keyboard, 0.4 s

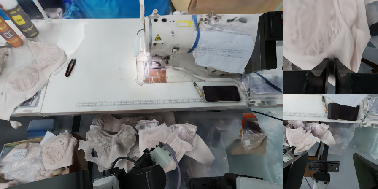R 294 276 209, -4 89 45, 100 1 8, 87. L 56 639 27, 54 69 48, 67 -1 -74, 9. Camera 575, 2 90 44, 100 -2 0

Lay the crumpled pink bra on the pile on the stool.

L> a2 f10 w12 x9
